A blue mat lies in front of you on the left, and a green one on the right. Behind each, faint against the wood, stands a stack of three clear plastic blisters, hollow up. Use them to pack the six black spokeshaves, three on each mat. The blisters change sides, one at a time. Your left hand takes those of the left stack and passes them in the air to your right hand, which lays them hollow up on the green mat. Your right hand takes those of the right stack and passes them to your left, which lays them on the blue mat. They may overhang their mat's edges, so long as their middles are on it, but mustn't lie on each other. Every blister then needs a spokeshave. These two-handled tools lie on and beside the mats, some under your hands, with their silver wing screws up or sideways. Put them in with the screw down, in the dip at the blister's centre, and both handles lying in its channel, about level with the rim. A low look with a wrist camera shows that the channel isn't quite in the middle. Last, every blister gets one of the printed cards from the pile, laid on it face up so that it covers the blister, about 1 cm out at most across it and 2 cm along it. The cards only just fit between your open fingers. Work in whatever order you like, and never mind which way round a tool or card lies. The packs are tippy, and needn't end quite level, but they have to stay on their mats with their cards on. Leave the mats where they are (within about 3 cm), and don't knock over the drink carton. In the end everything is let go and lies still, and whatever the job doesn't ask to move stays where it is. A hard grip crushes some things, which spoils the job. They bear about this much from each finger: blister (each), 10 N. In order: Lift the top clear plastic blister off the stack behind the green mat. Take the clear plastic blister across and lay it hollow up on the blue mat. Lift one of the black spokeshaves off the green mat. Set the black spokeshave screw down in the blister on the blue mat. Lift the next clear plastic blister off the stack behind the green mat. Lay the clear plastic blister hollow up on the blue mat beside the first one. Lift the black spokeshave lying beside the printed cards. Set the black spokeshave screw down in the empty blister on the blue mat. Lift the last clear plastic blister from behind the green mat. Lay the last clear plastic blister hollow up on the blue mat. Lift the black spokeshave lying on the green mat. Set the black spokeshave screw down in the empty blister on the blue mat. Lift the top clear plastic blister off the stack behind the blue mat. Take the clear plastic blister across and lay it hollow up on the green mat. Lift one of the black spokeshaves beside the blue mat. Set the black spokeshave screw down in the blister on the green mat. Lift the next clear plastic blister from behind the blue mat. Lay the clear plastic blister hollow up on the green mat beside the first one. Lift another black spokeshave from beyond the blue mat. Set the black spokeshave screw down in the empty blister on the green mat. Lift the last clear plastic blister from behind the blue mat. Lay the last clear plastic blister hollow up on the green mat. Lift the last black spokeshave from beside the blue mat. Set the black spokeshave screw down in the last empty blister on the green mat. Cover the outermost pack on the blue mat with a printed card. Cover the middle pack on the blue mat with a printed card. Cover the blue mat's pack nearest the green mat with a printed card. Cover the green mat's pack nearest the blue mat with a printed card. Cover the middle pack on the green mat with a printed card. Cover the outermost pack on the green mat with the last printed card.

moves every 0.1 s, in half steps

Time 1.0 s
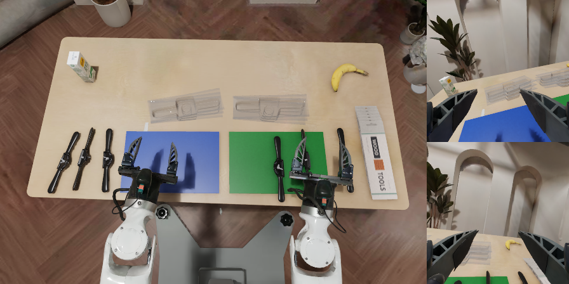C573 R569666304514485598598485484079e556671162 L460674307513516598597517484080e446669165

R500500500496498500500 L498500500496500498500
R500502502494496502500 L494500500494502496500
R502502502488494505500 L486494503488504493500
R502504502480490507500 L478494505479506489500
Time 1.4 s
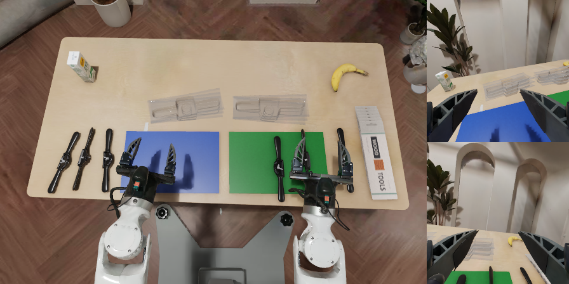C573 R569667305510493599599487489079e558671162 L459675307517524595597510480080e444669167

R502500502477486510500 L472486508475506488500
R504502502473486510500 L468486508471506486500
R504498504472484508500 L467482510471508486500
R505494508475484510500 L465482510471508486500
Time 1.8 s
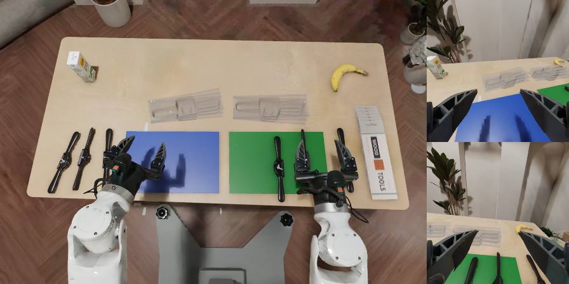C573 R568670305498516599600495503079e563671164 L453674307526543586596494474080e438669176

R506494508473486510500 L465486510469506488500
R505494508473484510500 L469486510469504488500
R505492510475484510500 L476488508470500494500
R507494510474484508500 L478504499464500502500e327394549
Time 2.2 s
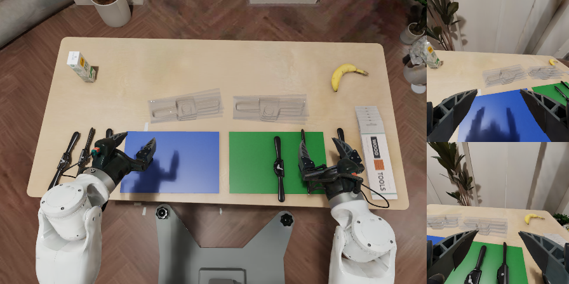C573 R568671306484536592599505516079e571670173 L449671309532556576595481474080e421662187

R507496510473484510500 L487512489457496511500e344376564
R509496509473486510500 L487516485453492517500e373374578
R507494510472488508500 L489516481451490523500e408382590
R506496508472488506500 L489516481450488525500e442398596
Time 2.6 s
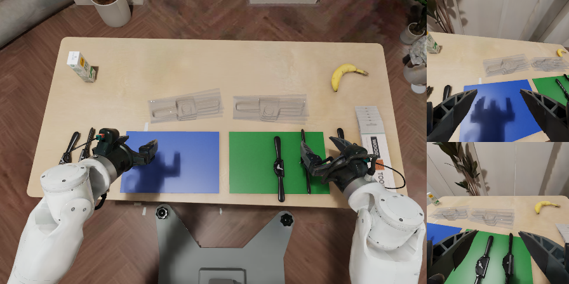C573 R567672306470552580595518523079e582665183 L450673307526574561596481482080e403646198

R504498506472494500500 L489510483452488527500e474420598
R512510497465498490500e661376540 L491504487457490525500e494434597
R511512489459502485500e632372556 L498496494463492522500e506440590
R517512487457508479500e600374566 L498494502469490518500
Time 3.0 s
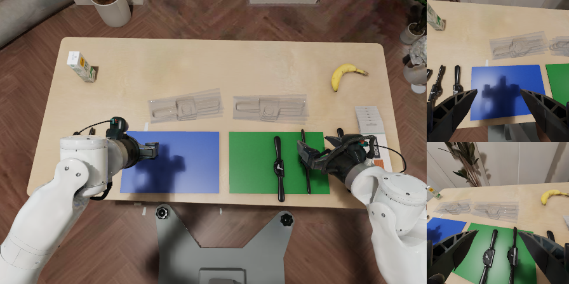C573 R565673306470568567595522521079e604649191 L449676303509593536600492494080e401633216

R519508487458510477500e569386574 L502496500469490516500
R517500491460510474500e539402578 L506498498469492516500
R514490499466510476500e515422579 L500494504485496511500
R506482506473508482500 L491490511498498506500
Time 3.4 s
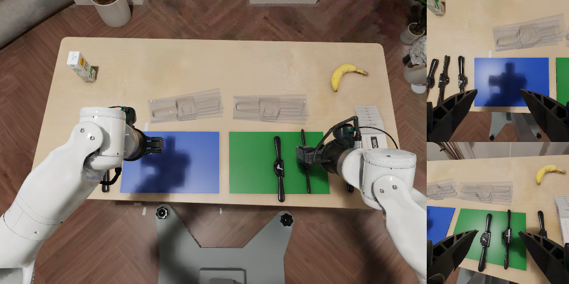C573 R567676302485588546599512509079e610633205 L450676302500598521600500499080e404622227

R500486504473508484500 L496496504e490466505
R494490502471508486500 Le490462505
R492490503471508486500 L492496503
R494492504473508486500e472438568
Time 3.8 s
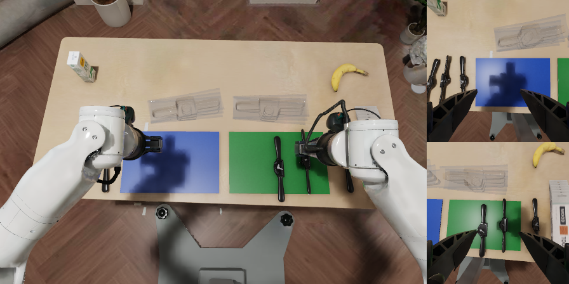C573 R566677300497597524600503501079e606625218 L449676303500598521600500500080e403618227

R494492506485504491500e487452541
R505484512 Le494478502
R500492506 Le494480502
L494498500
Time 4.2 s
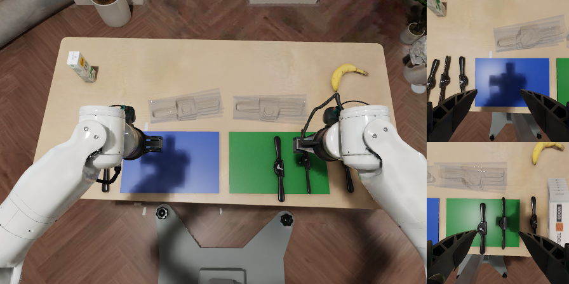C573 R566675301500598520600500499079e605620222 L449675303500598521600500499080e402617228

L500500500
hold
hold
hold
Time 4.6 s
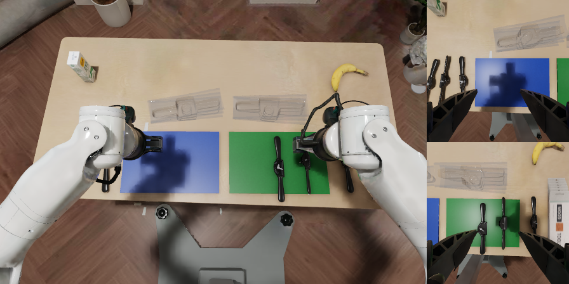C573 R566675301500598520600500499079e605620222 L449675303500598521600500499080e402616228

hold
hold
hold
R500500504500496500464
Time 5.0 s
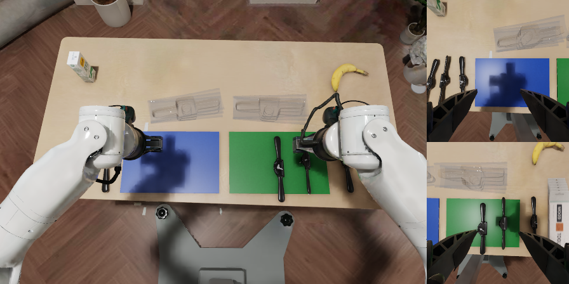C573 R566675301500598520600500500073e604619223 L449675303500598521600500500080e402616228

R498502506500492498464
R495504514502484496477
R493506520502478496495e505408520
R506498530503472490500
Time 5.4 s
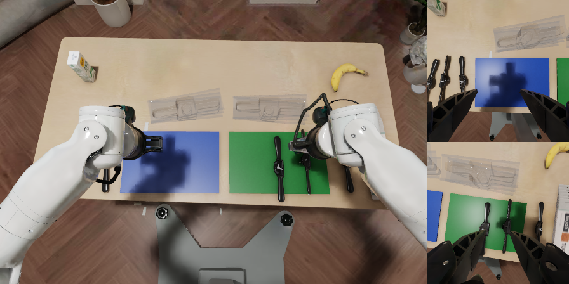C573 R563679303498598520599499513044e604610226 L449675303500598521600500500080e402616228

R513490541505468486500
R505490542505466486500
R503490544505466488500
R496498536503466490500
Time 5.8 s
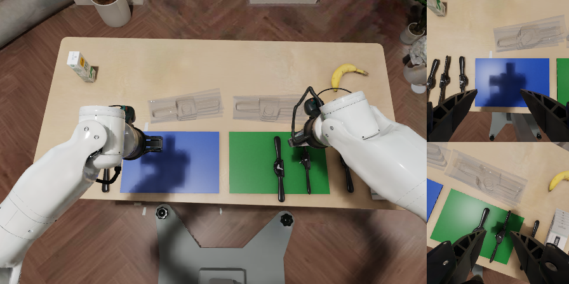C573 R563679311500597523592491538044e597593232 L449675303500598521600500500080e402616228

R496502536503466488500
R490508533501464490500
R492510533501466490500
R492510531501466492500e451474523
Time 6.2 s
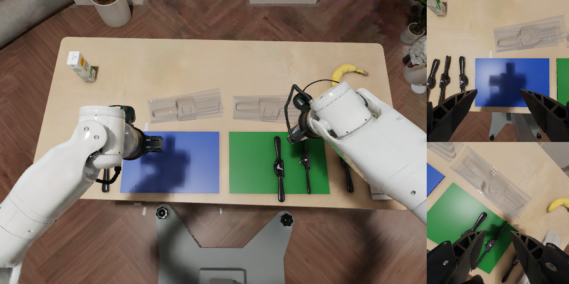C573 R562681318500597524579485560044e590591236 L449675303500598521600500500080e402616228

R492510533501466492500e445472524
R498502536503466488500
R492506535503466488500
R492510531501466490500
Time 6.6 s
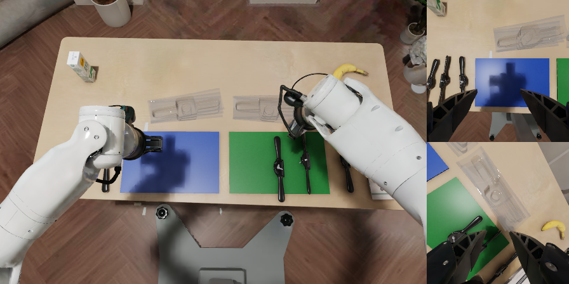C573 R560682325500596527559478578044e581588241 L449675303500598521600500500080e402616228

R492512527499466492500
R497510516500480494500
R497510512500482494500
R495512514500476494500
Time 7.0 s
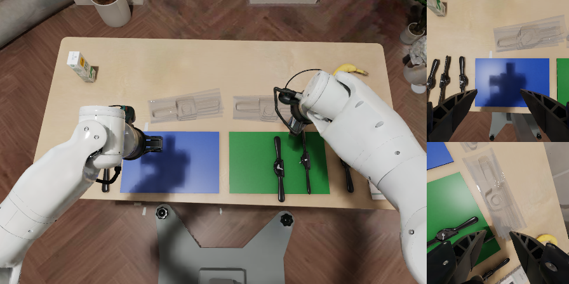C573 R559683330500596527543475587044e575589243 L449675303500598521600500500080e402616228

R497510512502480494500
R497510508501476492500
R497510508499468492500
R496508506499466492500
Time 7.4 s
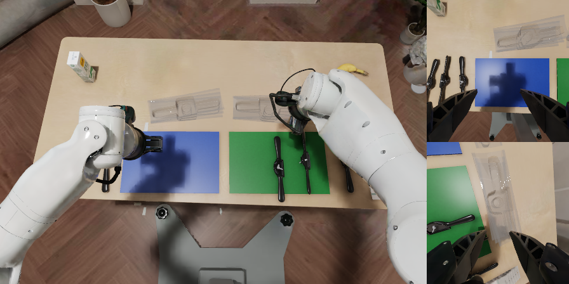C573 R558684333499596529522472593044e572590244 L449675303500598521600500500080e402616228

R498508506501466490500
R498508504501466490500
R498506506501466492500
R500504502500482496500
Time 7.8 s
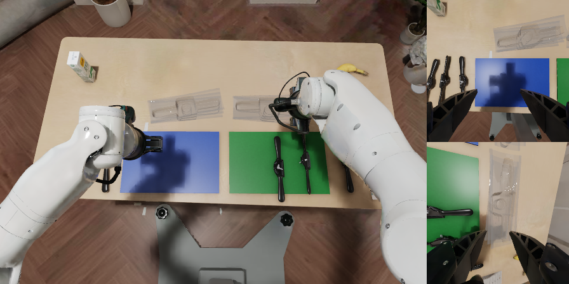C573 R558684334498595530498470595044e571590244 L449675303500598521600500500080e402616228

R502504498
R500506498
R500506498
R500506496
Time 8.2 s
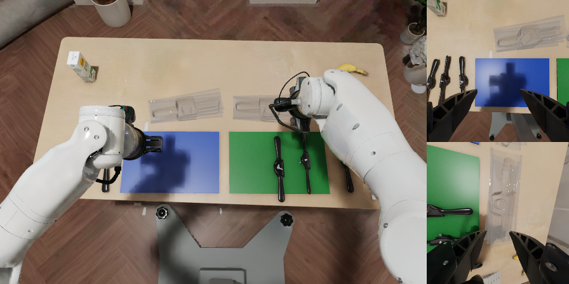C573 R558685334498595530497470595044e571591244 L449675303500598521600500500080e402616228

R500504496
hold
hold
hold
R502504500
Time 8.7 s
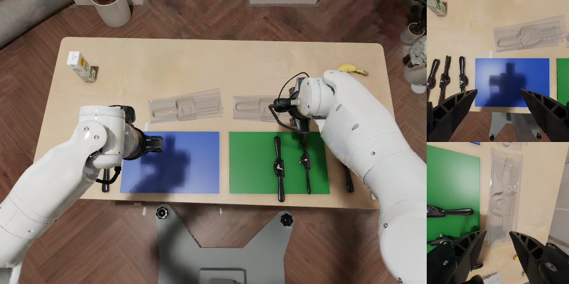C573 R558685334498596529497471596044e570591244 L449675303500598521600500500080e402616228

R502508502
R502520506502500496500
R501528508
R500536506502500496500
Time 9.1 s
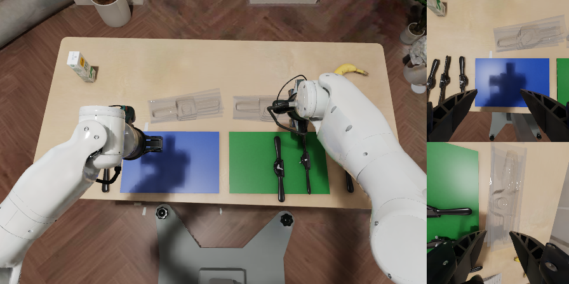C573 R559689335500595530497470595044e569594245 L449675303500598521600500500080e402616228

R503536508
R500528506
R498522506
R498518506500500498500
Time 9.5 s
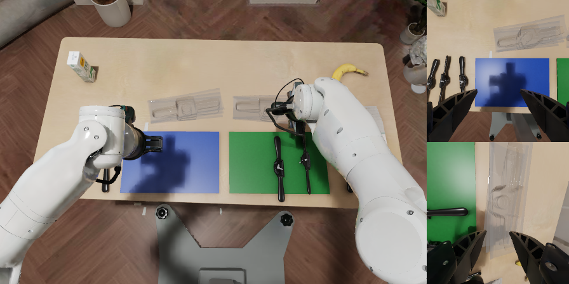C573 R559694336501595531498469595044e567599246 L449675303500598521600500500080e402616228

R498516504
R496514502
R498512504
R498510504
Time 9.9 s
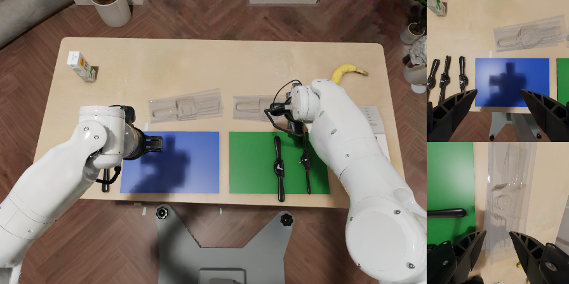C573 R559697337501595530498470595044e565603246 L449675303500598521600500500080e402616228

R498510502
R498510502
R498508504
R498504502
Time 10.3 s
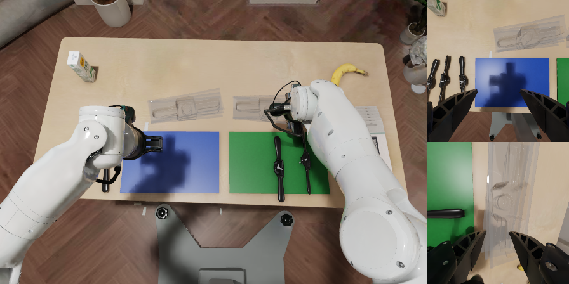C573 R559699337501595530498470595044e564605246 L449675303500598521600500500080e402616228

hold
hold
hold
R498500502502500500483 L504498498500504500485
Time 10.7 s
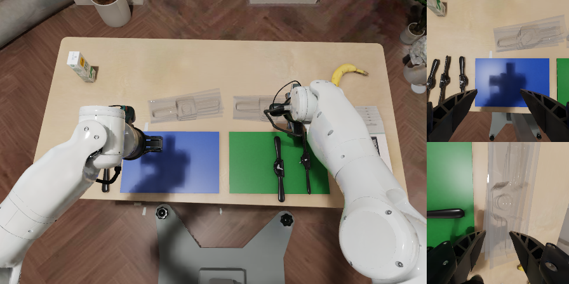C573 R559699337501595531498469595040e564605246 L449675303500598521600500499077e402616228

R498500502502500500483 L508496497500508500485
R500498500500500500491 L522492497502516498491
L532488494504522496500e494474500
R500496502 L540484491506530496500e492468501
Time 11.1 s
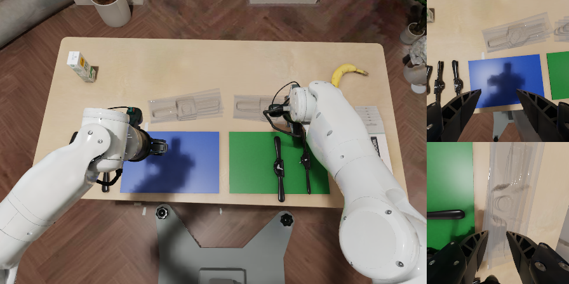C573 R559699337501595531497469595031e564605246 L455674302506597522599497486065e402613228

L538480492506534498500
R500496502 L544480491506536496500
R502496500 L546482491506536496500
R502486500 L541480489506534498500
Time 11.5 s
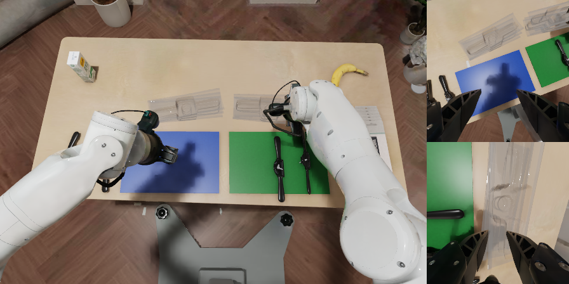C573 R559698338501595531497469595031e565604246 L465671299516596523592494461065e401605228

R500476500 L538476492506534500500
R496466494 L540478493506536498500e510426507
R491462491 L542478493506536498500
R483464481500500506500 L540478491506534498500
